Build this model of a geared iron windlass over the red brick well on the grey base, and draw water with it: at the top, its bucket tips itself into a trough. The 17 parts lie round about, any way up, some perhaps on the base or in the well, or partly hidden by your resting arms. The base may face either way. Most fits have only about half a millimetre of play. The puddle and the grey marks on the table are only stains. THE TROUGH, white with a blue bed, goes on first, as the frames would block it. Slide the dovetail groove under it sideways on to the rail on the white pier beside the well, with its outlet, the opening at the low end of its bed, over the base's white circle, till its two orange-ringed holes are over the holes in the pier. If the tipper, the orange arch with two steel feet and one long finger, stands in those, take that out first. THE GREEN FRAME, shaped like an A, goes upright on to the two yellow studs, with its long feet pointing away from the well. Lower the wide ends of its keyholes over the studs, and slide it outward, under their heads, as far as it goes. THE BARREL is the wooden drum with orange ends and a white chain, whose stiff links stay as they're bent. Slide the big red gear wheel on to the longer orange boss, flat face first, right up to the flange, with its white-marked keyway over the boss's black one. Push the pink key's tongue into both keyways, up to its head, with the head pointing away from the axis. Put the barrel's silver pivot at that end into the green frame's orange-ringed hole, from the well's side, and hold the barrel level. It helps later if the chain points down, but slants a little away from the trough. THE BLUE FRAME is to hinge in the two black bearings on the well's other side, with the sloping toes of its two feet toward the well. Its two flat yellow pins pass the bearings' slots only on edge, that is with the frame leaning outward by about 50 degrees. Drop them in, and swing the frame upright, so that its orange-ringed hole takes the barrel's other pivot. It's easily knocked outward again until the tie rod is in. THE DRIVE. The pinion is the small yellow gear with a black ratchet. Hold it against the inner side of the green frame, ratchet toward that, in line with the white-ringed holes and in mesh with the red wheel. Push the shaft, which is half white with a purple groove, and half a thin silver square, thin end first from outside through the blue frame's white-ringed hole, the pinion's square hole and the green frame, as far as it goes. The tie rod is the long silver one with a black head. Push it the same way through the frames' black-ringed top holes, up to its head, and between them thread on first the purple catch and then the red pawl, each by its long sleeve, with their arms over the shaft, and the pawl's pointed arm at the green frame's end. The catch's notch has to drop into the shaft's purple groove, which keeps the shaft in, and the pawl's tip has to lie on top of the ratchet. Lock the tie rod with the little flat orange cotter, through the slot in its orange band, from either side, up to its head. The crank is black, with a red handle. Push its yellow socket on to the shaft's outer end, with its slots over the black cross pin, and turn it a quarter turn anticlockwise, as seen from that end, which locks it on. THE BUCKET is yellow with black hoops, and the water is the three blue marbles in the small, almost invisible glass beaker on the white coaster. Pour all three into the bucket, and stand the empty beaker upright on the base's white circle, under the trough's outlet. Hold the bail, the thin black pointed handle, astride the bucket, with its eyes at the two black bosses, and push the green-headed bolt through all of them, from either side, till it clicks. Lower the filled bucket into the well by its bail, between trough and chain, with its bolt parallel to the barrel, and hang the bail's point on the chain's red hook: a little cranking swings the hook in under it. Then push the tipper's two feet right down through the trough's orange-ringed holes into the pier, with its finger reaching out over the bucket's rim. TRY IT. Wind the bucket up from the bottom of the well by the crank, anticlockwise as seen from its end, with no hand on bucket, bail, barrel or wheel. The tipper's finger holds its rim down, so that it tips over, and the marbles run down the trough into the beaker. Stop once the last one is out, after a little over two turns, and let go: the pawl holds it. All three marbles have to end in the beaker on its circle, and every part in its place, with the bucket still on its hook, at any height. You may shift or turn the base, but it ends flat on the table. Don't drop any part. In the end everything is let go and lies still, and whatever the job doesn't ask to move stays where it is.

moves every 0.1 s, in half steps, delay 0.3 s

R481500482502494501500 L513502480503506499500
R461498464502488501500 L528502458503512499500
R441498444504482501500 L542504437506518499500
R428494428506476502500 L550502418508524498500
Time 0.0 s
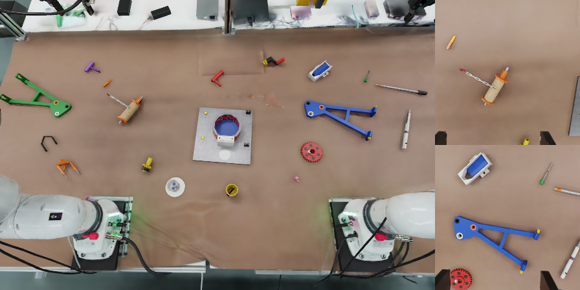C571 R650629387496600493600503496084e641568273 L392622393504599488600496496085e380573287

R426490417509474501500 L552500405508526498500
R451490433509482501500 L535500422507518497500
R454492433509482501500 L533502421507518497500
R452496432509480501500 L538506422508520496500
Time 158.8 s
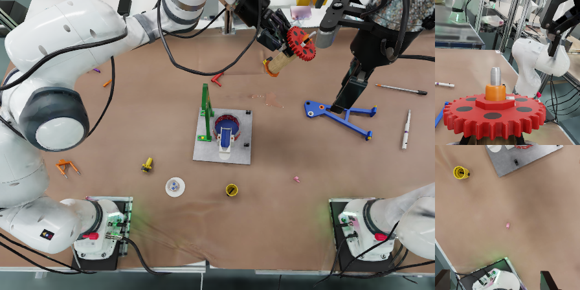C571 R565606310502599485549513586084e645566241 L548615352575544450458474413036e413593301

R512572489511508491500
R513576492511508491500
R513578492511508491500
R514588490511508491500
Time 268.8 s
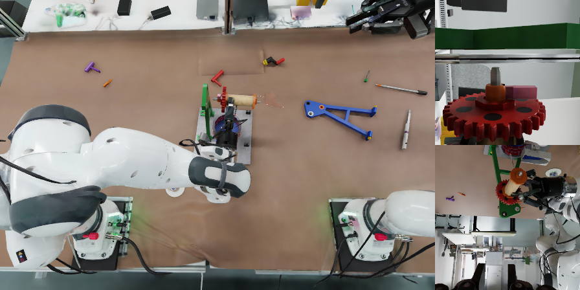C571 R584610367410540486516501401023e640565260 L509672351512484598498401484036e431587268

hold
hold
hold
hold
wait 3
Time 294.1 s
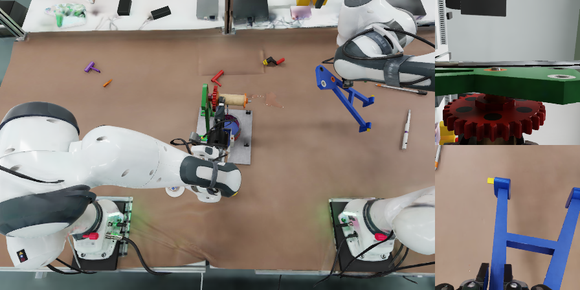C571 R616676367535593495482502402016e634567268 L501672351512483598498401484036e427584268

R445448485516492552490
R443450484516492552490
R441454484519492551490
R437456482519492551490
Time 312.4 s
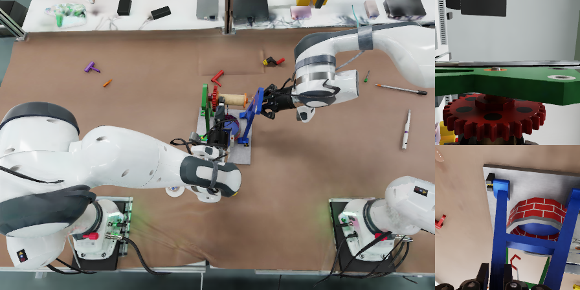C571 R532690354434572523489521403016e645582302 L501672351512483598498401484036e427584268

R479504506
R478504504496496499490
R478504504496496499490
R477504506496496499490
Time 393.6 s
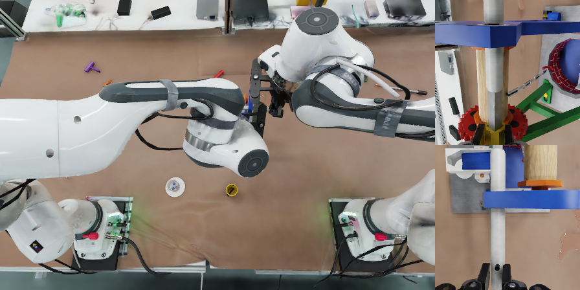C571 R543663335499600505510495599014e634565259 L499664340483565574495574433018e406570264

R519502501507498500490
R519502501507498500490
R521502502507498500490
R522502500507498500490
R520502499
R520502499
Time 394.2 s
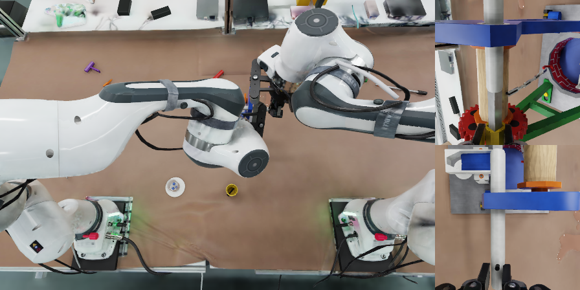C571 R543663335499600505510495599014e634565259 L499664340483565574495574433018e406570264

R520502499
R520500499
R520500499
R520500499
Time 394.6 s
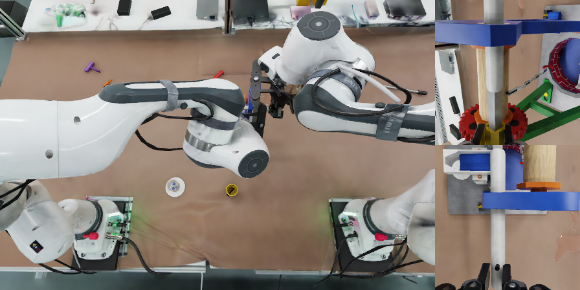C571 R543663335499600507509493599014e635565258 L499664340483565574495574433018e406570264

R520500499
R518500498
R517500499
R513500499
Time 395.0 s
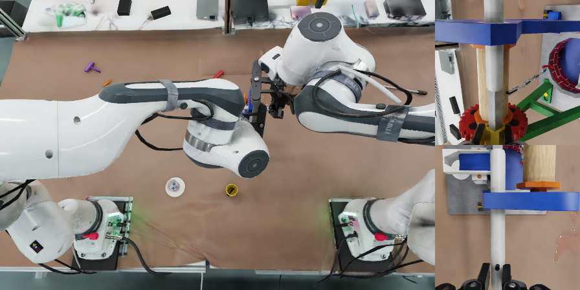C571 R543663335498600508509492599014e636565258 L499664340483565574495574433018e406570264

R510500499
R510500499 Le498500499
R510500499 Le500500500
R510500499 L500500500e500500500
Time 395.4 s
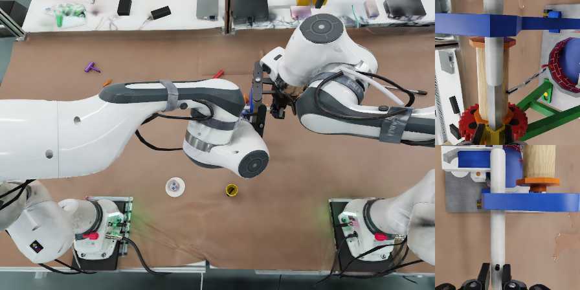C571 R544663335499600509509491599014e636565257 L499664340483565574495574433018e406570264

R510500499 Le500500500
R510500499
R510500499
R507500500
R507500500
R504500501
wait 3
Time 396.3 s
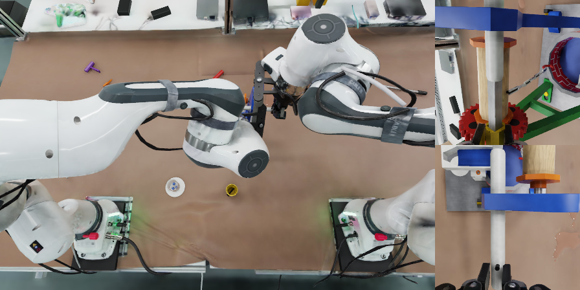C571 R545663335499600509509491599014e637565257 L499664340482565574495574433018e406570264

hold
Re496500502
Re499500502
R500500500e500500500
Re500500500
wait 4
R498500499
R497500501497500501490
R497500501496500499490
R497500501493500500490
R496500499490500501490
R494500501490500501490
R491500499489500502490
R487502501489500502490
R483502501489500502490
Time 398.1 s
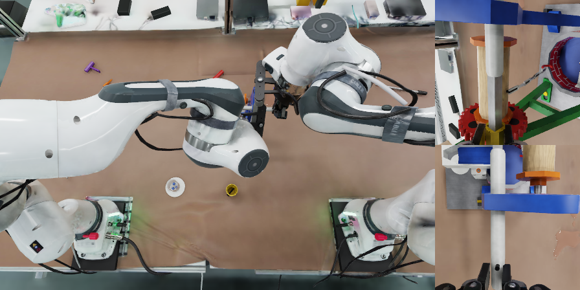C571 R546663335499600508509492599013e637565257 L499664340482565574496574433018e406570263

R480502501489500502490
R474502502492500502490
R470502502492500502490
R466502501492502502490
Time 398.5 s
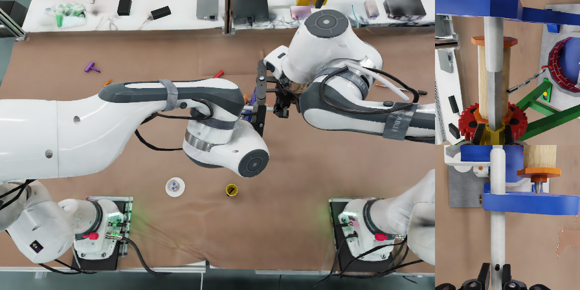C571 R547663335499600506508494599013e637565257 L499664340482565574496574433018e406570263

R463502502493502503490
R462502503493502503490
R459502504494500501490
R457502503494500501490
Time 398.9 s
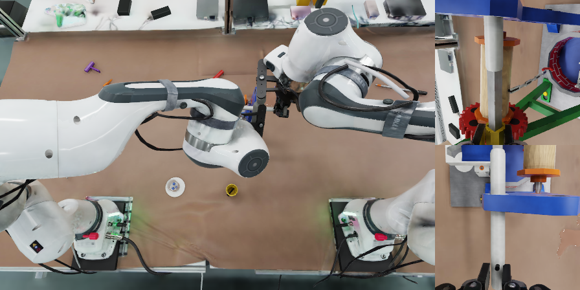C571 R547663335499600505508495600013e637565258 L499664340482565574496574433018e406570263

R455502503493500503490
R455502503493502503490
R455502503495502504490
R452502504495502504490
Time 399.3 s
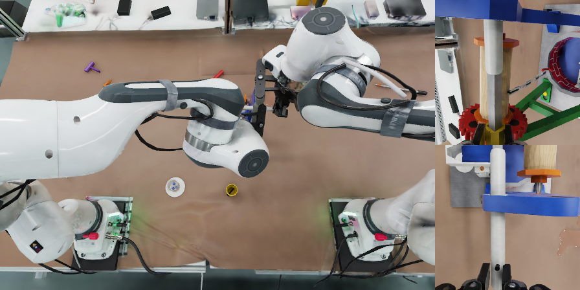C571 R546663335500600505508495600014e636565258 L499664340482565574496574433018e406570263

R450500503495502504490
R450500503495502504490
R450500503497502505490
R450500503497502505490
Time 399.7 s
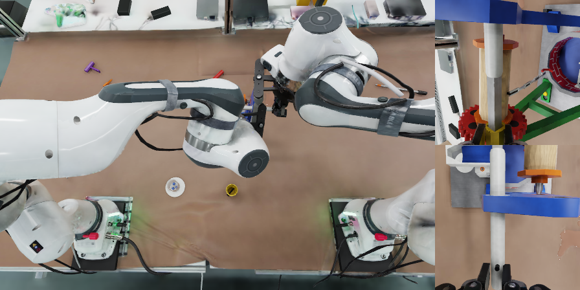C571 R546663335501600504508496600013e635565259 L499664340482565574496574433018e406570263

R450500503497502505490
R450500503497502505490
R450500503497502505490
R450500503497502505490
R450500503497502505490
R450500503498502506490
R455500503498502506490
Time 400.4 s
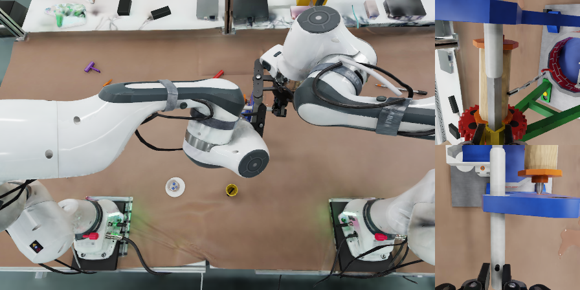C571 R546663335501600504508496600013e635565259 L499664340482565574496574433018e406570263

R467500502
R474500502498502506490
R474500502
R477500502
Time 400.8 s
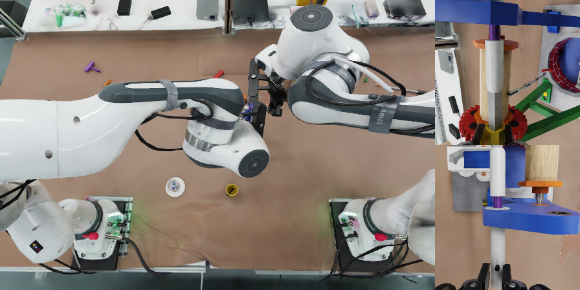C571 R542663335501600503508497600013e632566260 L499664340482565574496574433018e406570263

R477500502
R477500502
R479500503
R479500503
R480500501
R482500502
R484500502
R484500502
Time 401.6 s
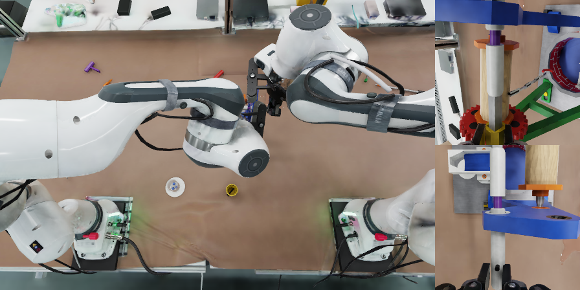C571 R542663335501600502509498600013e632566261 L499664340482565574496574433018e406570263

R486500503
R487500501
R487500501
R487500501
R489500502
R489500502
R490500501
R492500502
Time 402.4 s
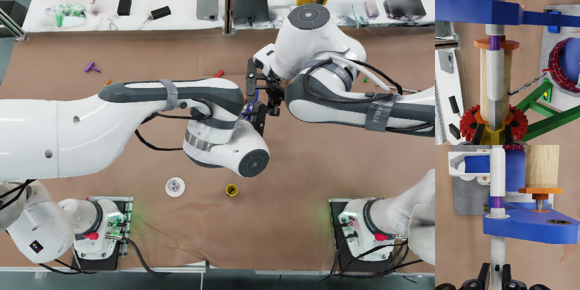C571 R541663335500600502509498600013e631566261 L499664340482565574496574433018e406570263

R492500502
R492500502
R493500500
R494500501
R494500501
R494500501
R494500501
R494500501
R496500502
hold
R497500501502500501514
R497500501502500501513
R497500501502500501513
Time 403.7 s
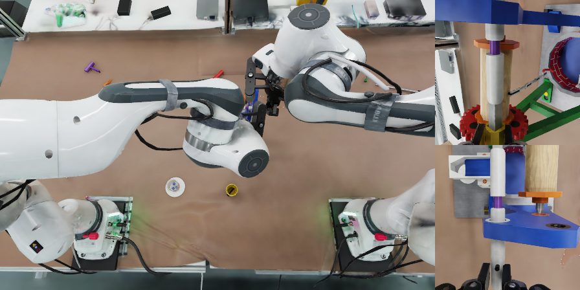C571 R540663335499600502509498600013e631566261 L499664340482565574495574433018e406570263

R503500499500500500506
R514498497
R516496498
R516494498
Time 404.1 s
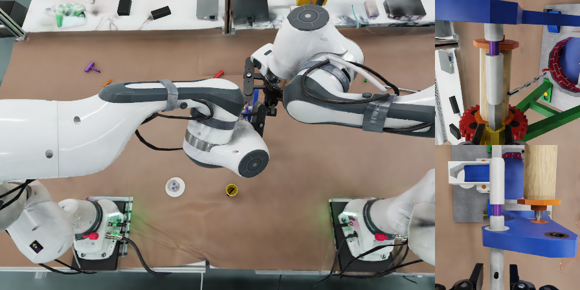C571 R538663336497600503509497600027e630566261 L499664340482565574495574433018e406570263

R516494498
R516494498
R516494498
R516494498
R516494498
R514494497
R514494497
R512494496
R509494497
R507496497
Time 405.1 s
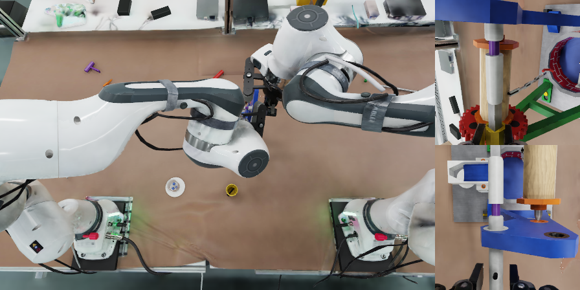C571 R538664336498600502509498600027e630566261 L499664340482565574495574433018e406570263

R507498497
R506498499
R506498499
R506498499
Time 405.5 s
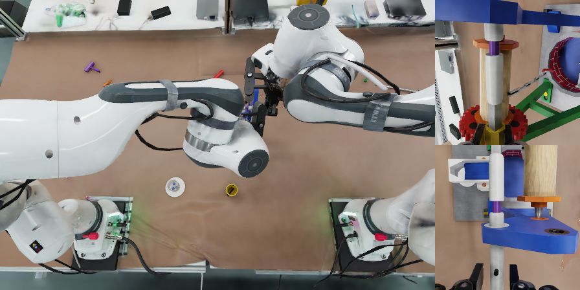C571 R539663336498600502509498600027e631566261 L499664340482565574495574433018e406570263

R506498499
R506498499
R506500499
R504500501
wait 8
R501496498496498499500
R500488500488498499500
R497480501483498501500
R489472505479500503500
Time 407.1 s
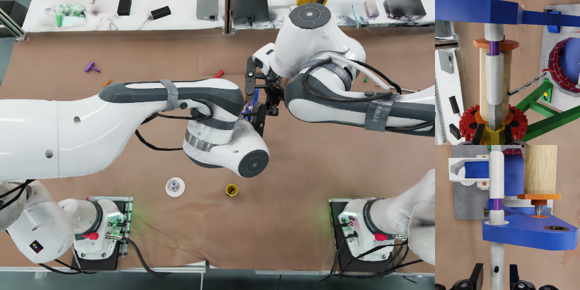C571 R539663336498600502510498600027e631566261 L499664340483565574495574433018e406570263

R482476509478500504500
R472486513476500503500
R466498515474500502500
R462506518474500502500
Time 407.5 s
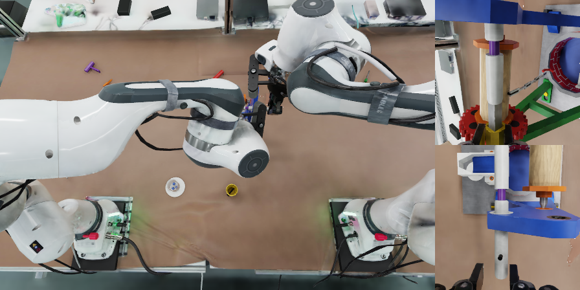C571 R542660335499600495509505599027e631566262 L499664340483565574495574433018e406570263

R458510520474500502500
R458508523474500502500
R459506521477500502500
R462504520480500501500
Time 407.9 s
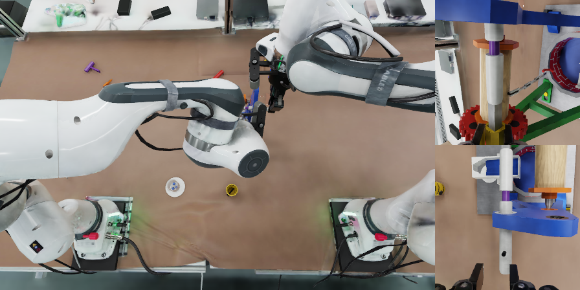C571 R541658334497599484509516598027e628567264 L499664340483565574495574433018e406570263

R464504517484500502500
R466506515490500501500
R469506513493500500500
R471506512
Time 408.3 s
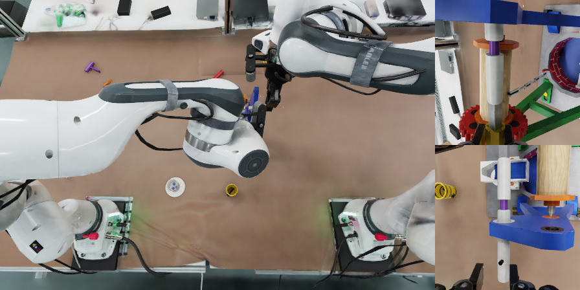C571 R539658335497597475509526596027e623568268 L499664340483565574495574433018e406570263

R472506510
R472506510
R471506507
R471506507
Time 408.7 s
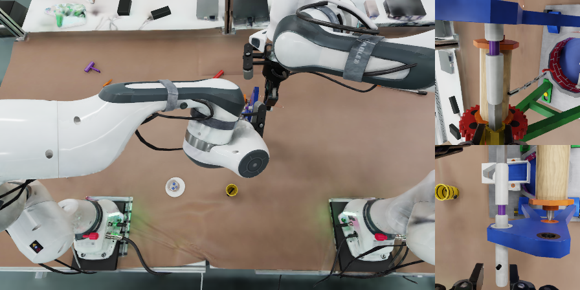C571 R538658336498596473509527596027e621569270 L499664340483565574495574433018e406570263

R471508507
R471508507
R469508506
R468508508
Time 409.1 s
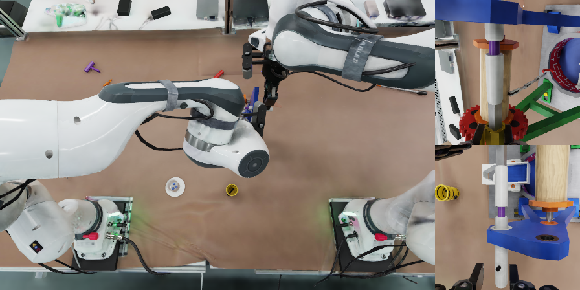C571 R537658336497596473509527596027e620569270 L499664340483565574495574433018e406570263

R468508508
R468508505
R468508505
R468508505
R468506505
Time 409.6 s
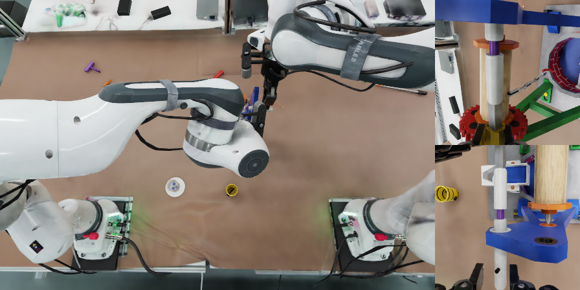C571 R536658337497596473509528596027e620569271 L499664340483565574495574433018e406570263

R468506505
R468506505
R466508504
R468508505
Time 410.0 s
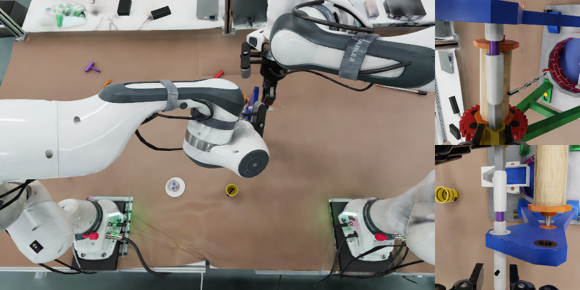C571 R536658337497596473509528596027e619570271 L499664340483565574495574433018e406570263

R469508503
R471508504
R472508503
R472508503
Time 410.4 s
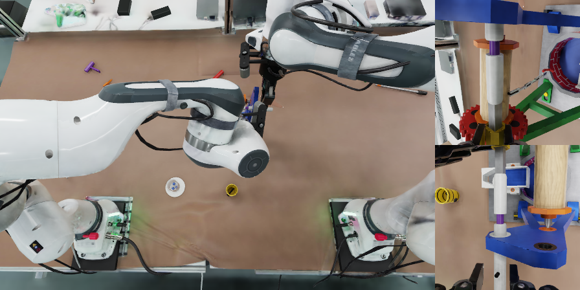C571 R535658337497596473508528596027e619570271 L499664340483565574495574433018e406570263

R472508503
R472508503
R472508503
R476508503
R482506505
R491504503
R493500503
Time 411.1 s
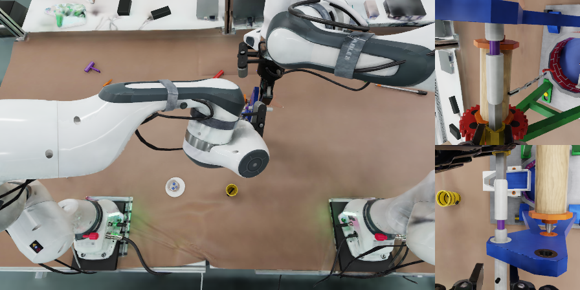C571 R533658337497596471508529595027e618570272 L499664340483565574495574433018e406570264

R493498503
R493498503
R493498503
R493498503
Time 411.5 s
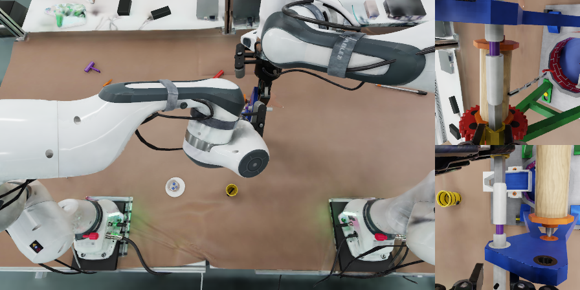C571 R532659337498595470509530595027e616571273 L499664340482565574495574433018e406570264

R493498503
R493498503
R493498503
R493498503
R493498503
R493498503 L500500500500500500516
R493498503 L500500500500500500516
R493498503 L500500500500500500516
R493498503 L500500500500500500508
R493498503
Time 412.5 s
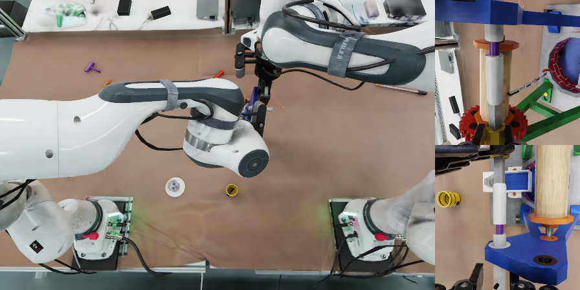C571 R532659337498595470509530595027e616571273 L499664340482565574495574433021e406570264

R493500503
R494500501
R494500501
R494500501
R494500501
R494500501
R494500501
R494500501
R494500501
R494500501
R494500501
R494500501
R494500501
R494500501
R494500501
R494500501
R494500501
R494500501
R494500501
R494500501 L504486483
R494500501 L508472470
R494500501 L510458453
R494500501 L508446445
R494500501 L513440444506502502500
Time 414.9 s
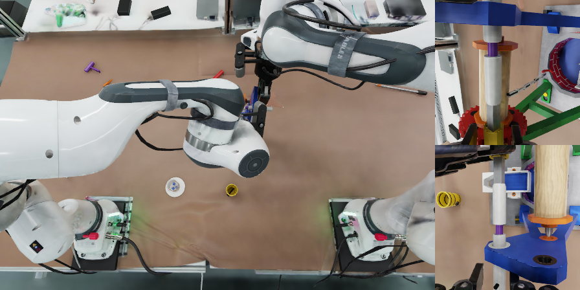C571 R532659337498595470509530595027e616571273 L500664339483566573496574433033e406570263

R494500501 L518436445510502499500
R494500501 L533446447521508494500
R494500501 L546456449531512490500
R494500501 L548476460544518488500
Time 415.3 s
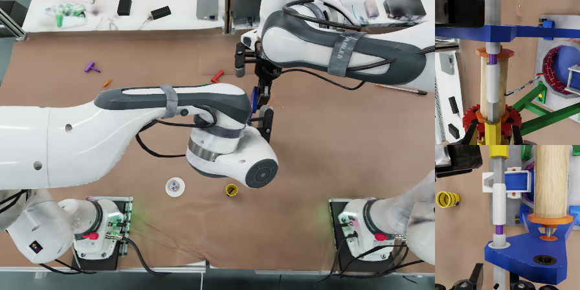C571 R532659337498595470509530595027e616571273 L503658332484565574497574433033e406570261

R494500501 L544494467551522488500
R494500501 L532518478549524492500
R494500501 L522534486548522493500
R494500501 L513536494541520496500
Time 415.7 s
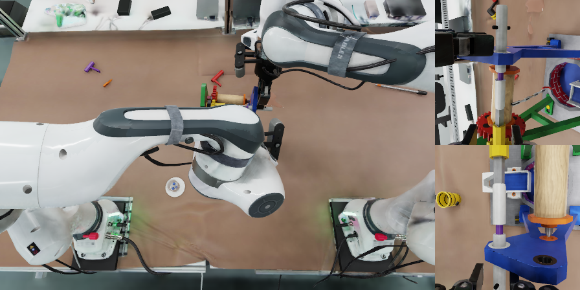C571 R532659337498595470509530595027e616571273 L510653325491556582498583444033e406570259

R494500501 L510532499537518496500
R494500501 L509528501534516496467
R494500501 L508524503534516496467
R494500501 L506526506534516496468
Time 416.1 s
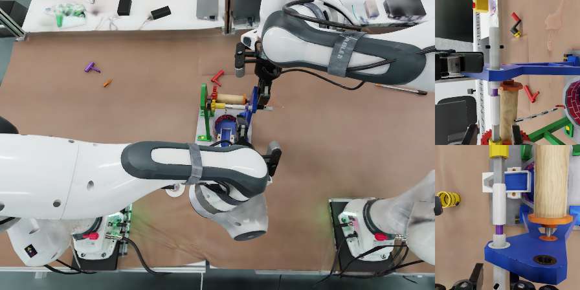C571 R532659337498595470509530595027e616571273 L514658322502538592497592462033e410571259

R494500501 L506532509534516496483
R494500501 L504538512534514496500
R494500501 L504542515532512495500
R494500501 L504546519532510495500
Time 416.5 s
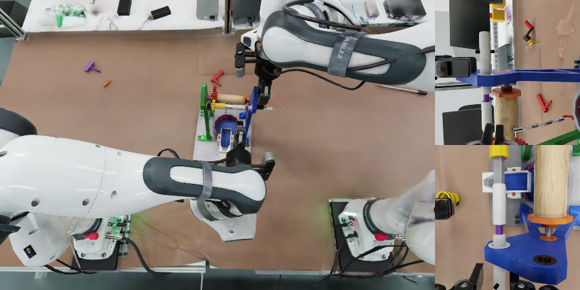C571 R532659337498595470509530595027e616571273 L514663323507527596497596473003e414573261

R494500501 L503548524532510495500
R494500501 L503546528532508495500
R494500501 L503544528529506496500
R494500501 L505536525527504496500
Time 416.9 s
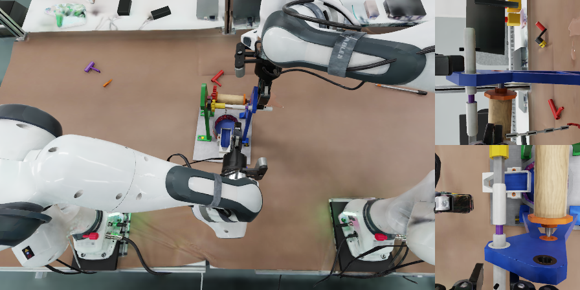C571 R532659337498595470509530595027e616571273 L513669326510514599498599486000e420578264

R494500501 L510524521521504497500
R494500501 L515514517518504498500
R494500501 L517506514517504497500
R494500501 L517502511514504497500
